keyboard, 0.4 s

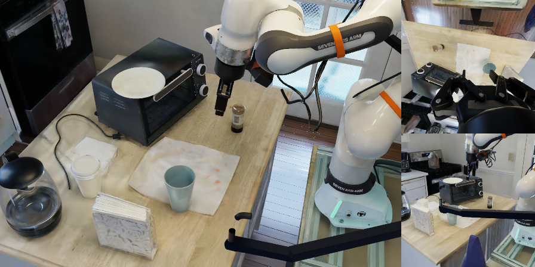R 60 701 909, -10 98 16, -21 13 -97, 71. Camera 1038, 0 66 75, 100 -1 0

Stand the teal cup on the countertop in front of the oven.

> a62 f68 s58 k1 e1 l4 x17
